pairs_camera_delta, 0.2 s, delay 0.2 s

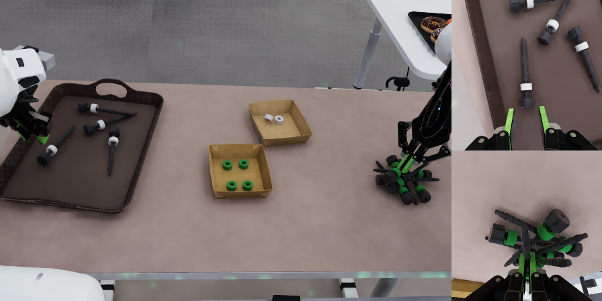R 402 35 992, -45 83 33, 63 56 -53, 8. L -393 -31 905, 2 47 88, 96 23 -14, 35. Camera 709, 8 -73 -67

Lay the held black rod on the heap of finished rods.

R: position x=-1 y=+2 z=+2 rotation rx=+0.1 ry=+0.1 rz=-0.2 grip=-8 | L: position x=+0 y=+0 z=+0 grip=-1
